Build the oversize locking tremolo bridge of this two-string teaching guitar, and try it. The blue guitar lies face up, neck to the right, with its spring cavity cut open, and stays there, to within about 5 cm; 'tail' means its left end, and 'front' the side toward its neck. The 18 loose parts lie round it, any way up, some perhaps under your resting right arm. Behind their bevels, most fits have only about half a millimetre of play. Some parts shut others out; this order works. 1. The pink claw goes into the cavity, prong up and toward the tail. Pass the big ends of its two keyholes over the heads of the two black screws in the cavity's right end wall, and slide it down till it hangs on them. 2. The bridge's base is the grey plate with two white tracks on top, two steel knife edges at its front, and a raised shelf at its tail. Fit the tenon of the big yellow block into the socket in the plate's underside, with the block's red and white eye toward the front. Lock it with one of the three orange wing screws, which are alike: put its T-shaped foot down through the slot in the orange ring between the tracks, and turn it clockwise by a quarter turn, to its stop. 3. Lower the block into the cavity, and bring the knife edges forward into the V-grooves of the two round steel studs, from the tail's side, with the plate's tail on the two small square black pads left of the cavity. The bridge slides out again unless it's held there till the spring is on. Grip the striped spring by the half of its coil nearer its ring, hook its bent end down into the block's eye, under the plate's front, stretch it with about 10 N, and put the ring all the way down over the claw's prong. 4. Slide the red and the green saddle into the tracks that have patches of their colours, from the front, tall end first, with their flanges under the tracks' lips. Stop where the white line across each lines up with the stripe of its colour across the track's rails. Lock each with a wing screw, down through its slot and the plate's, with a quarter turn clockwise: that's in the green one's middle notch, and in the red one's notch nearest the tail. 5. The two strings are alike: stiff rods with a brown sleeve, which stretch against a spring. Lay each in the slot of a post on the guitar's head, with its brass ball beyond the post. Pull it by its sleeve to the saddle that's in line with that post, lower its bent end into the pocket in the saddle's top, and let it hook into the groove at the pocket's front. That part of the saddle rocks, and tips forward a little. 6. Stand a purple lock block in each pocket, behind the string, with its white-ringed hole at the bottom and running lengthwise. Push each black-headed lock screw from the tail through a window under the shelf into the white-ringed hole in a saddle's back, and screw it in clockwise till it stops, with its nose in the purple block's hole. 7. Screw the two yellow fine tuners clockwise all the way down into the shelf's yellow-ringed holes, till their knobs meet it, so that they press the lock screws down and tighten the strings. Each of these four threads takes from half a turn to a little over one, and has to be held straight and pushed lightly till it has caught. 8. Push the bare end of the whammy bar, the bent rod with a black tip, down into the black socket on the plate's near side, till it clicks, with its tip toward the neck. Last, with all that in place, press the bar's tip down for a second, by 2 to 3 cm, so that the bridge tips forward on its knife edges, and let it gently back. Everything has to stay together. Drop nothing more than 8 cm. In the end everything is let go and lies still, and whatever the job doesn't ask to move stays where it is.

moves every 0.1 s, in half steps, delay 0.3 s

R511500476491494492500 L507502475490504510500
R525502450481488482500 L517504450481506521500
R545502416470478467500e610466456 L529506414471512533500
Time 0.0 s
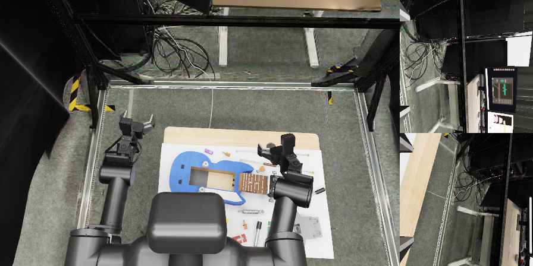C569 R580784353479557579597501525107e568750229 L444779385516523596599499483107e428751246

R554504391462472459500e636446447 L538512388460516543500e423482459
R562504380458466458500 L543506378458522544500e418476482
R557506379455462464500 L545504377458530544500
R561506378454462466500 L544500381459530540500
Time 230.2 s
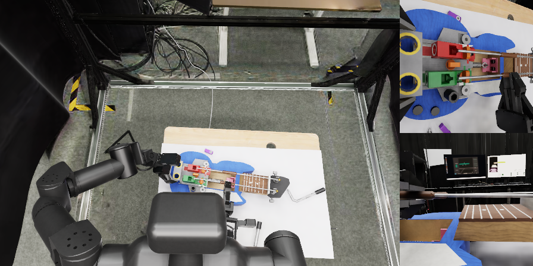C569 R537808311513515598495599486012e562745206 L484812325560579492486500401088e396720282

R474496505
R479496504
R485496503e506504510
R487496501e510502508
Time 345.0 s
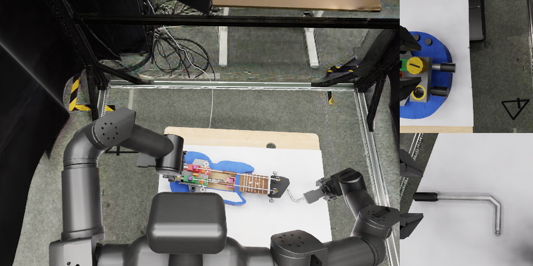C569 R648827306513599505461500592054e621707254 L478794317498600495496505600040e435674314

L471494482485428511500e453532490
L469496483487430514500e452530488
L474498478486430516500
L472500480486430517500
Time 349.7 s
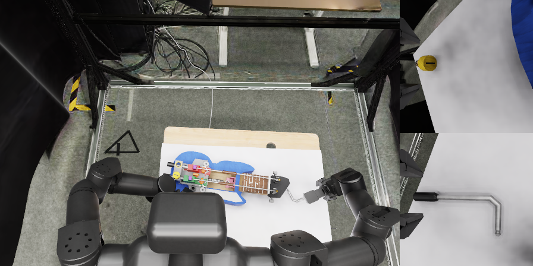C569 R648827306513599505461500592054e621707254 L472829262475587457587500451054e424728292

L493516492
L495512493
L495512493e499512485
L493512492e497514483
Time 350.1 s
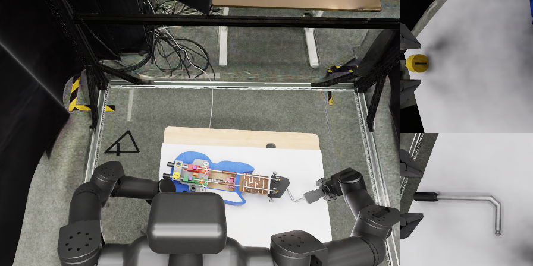C569 R648827306513599505461500592054e621707254 L471834259476587456587500451046e425731289

L496512491
L495514493
L495512495
L497506495500500502460
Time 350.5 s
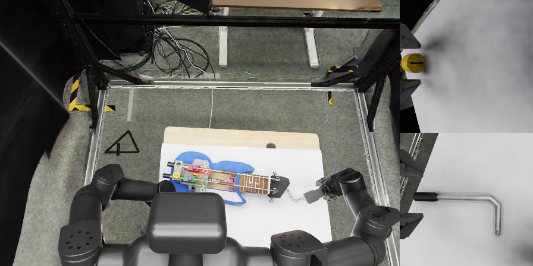C569 R648827306513599505461500592054e621707254 L470836258476587456587500451046e425732288

L497502497500500502460
L497500495500500500467
L497500495500500500471
L497500497500500500471
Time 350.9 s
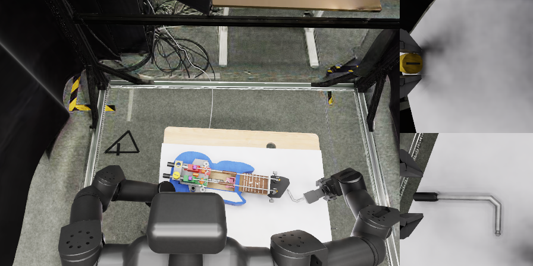C569 R648827306513599505461500592054e621707254 L470838258475587457587500451032e426733287

L498502502500500500471
L498502502
L496500501
hold
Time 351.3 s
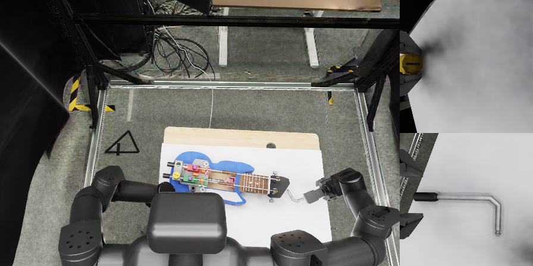C569 R648827306513599505461500592054e621707254 L470838257476587457587500451030e425733287

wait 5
L500480500
L500458500
L508432518509498496490
L515416536516496493490
L531418566534492483490
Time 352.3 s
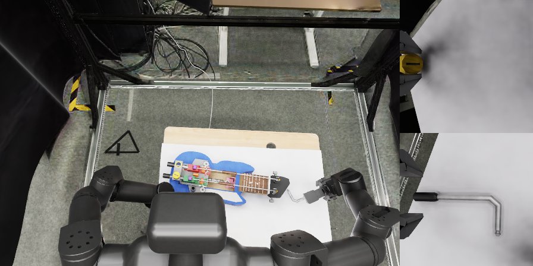C569 R648827306513599505461500592054e621707254 L469835256475586456587500450030e423732287

L543430595550488476490
L546430602553486472490
L544432601553486472490
L540434601553486472490
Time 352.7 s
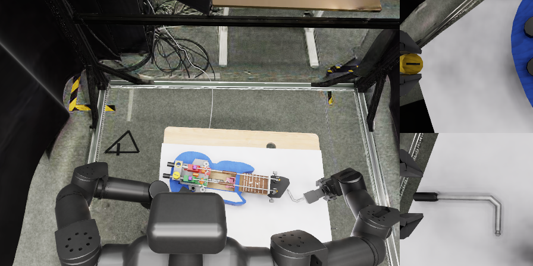C569 R648827306513599505461500592054e621707254 L474820266484595474589503454030e412725289

L538436600555486473490
L534438599555486473490
L531442595553486474490
L526448600554486475490
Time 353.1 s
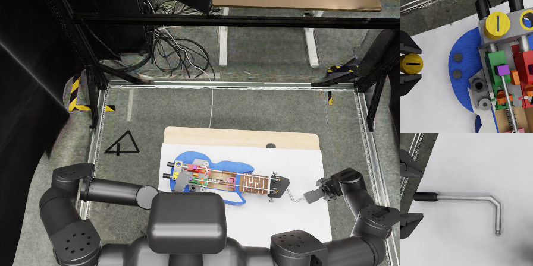C569 R648827306513599505461500592054e621707254 L484805292506598520594501465030e401721286

L521452603557486473490
L500470604558482480490
L481486606560480486490e513546460
L468512571543482499490e516544463
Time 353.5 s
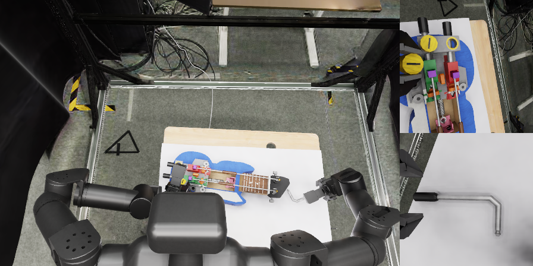C569 R648827306513599505461500592054e621707254 L490792315521577561596495473030e398722281

L458532536523482507490
L479534514511490504490
L495534503
L505520497
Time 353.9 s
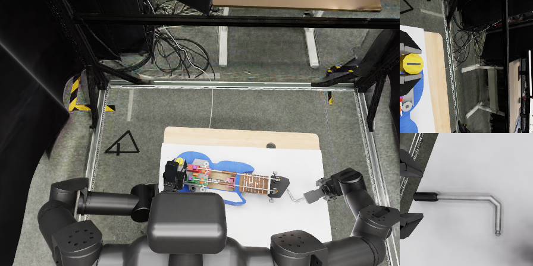C569 R648827306513599505461500592054e621707254 L484792332513551585599500485030e400728276

L502506498
hold
hold
hold
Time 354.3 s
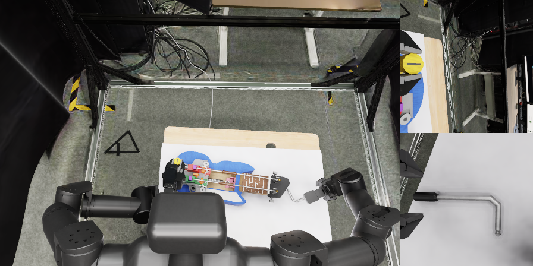C569 R648827306513599505461500592054e621707254 L483796333511550586599501486030e402731275

L502502498498500498490
L505506497
L502506498
hold
L500506500
L500512500
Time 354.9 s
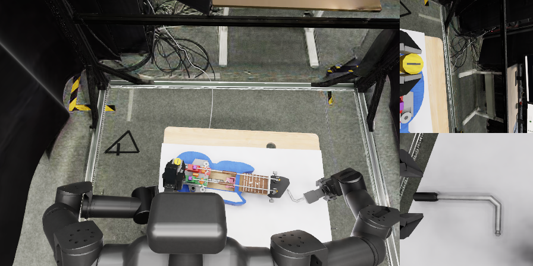C569 R648827306513599505461500592054e621707254 L484797332512550586599500486030e402731274

L500512498
L502510498
L502512498
L502510500
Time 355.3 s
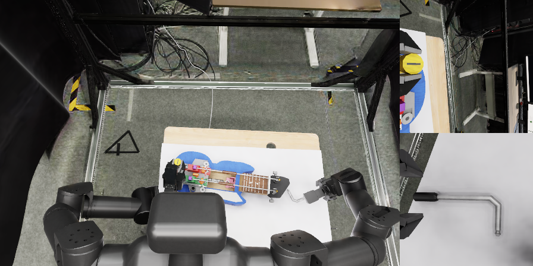C569 R648827306513599505461500592054e621707254 L483798332512550586599500486030e402732274

L500508500
L502506498
L502508498
L500500500
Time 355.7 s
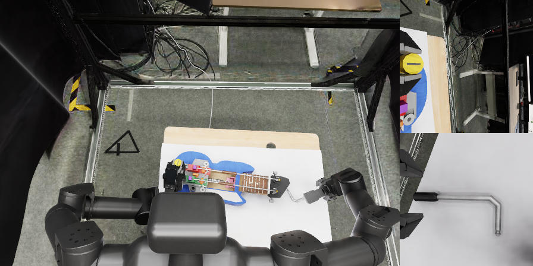C569 R648827306513599505461500592054e621707254 L483800332512550586599500486030e403732274

hold
hold
hold
L499498504
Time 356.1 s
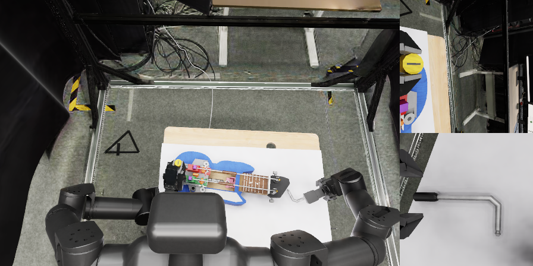C569 R648827306513599505461500592054e621707254 L484800332512550586599500486030e403733274

L499494504
L499496504
L499500504
L498504502
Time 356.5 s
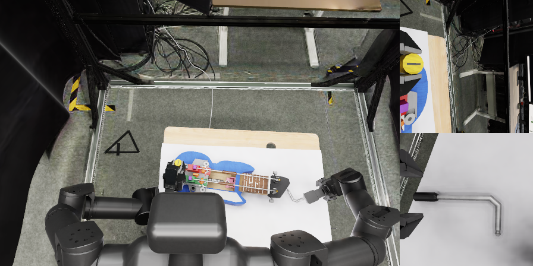C569 R648827306513599505461500592054e621707254 L484800332512550585599500486030e403732274

L500504502
L500506502
L500500500
hold
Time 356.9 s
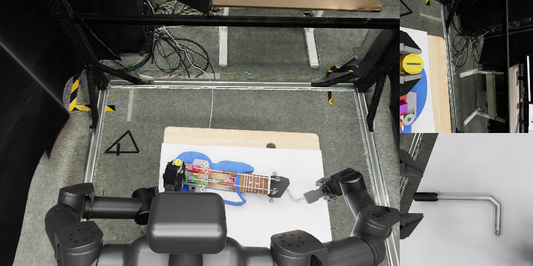C569 R648827306513599505461500592054e621707254 L483800332512550586599499486030e403732274

hold
hold
hold
L500508500500504500504
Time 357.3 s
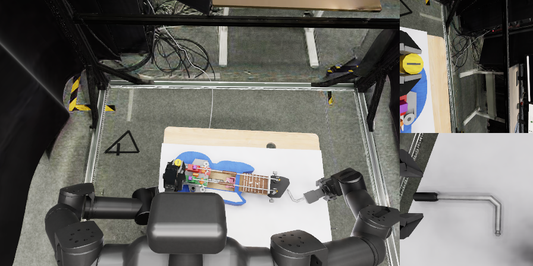C569 R648827306513599505461500592054e621707254 L484800332512550586599500486030e403732274

L498518500500508500500
L498516500500518502500
L498512498500526502500
L499508496500536502500
L498502498500540502500
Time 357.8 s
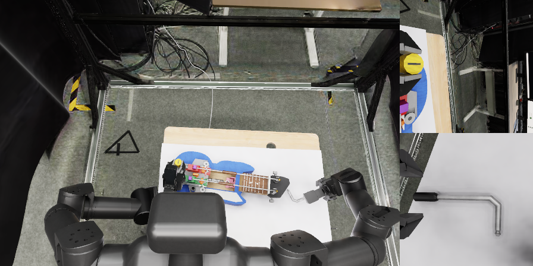C569 R648827306513599505461500592054e621707254 L484801333518550585598499480030e401731274

L498500498500546502500
L497500497500550502500
L497502497500560502500
L497502497502568500500e472464504
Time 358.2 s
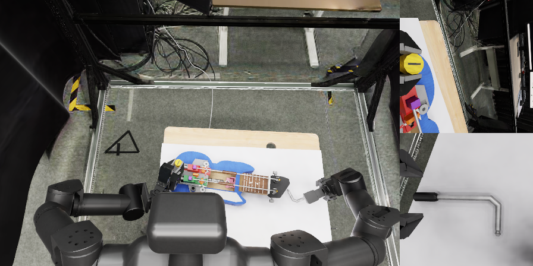C569 R648827306513599505461500592054e621707254 L484802332538550578590499456030e396725275

L497502497502568502500e486474509
L497504497500566502500
L496504499500538502500
L496506501502510502500
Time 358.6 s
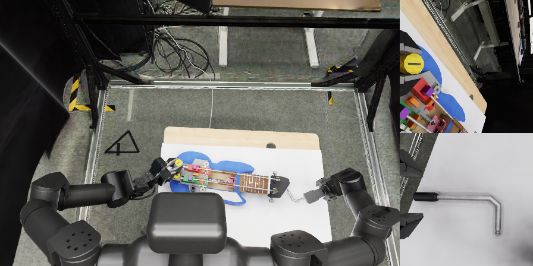C569 R648827306513599505461500592054e621707254 L484802332572550548556500417030e389717277

L497506497
L497506497
L498504498
L497504497
